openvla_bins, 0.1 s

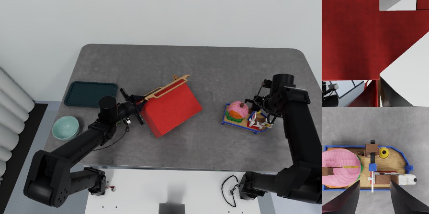R 423 7 815, 17 12 98, 94 26 -20, 36. L -56 -37 817, 77 -44 46, -53 -84 9, 2. Camera 872, -1 -53 -85

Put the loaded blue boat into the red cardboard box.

128 128 128 128 128 128 105 129 129 127 128 128 129 0
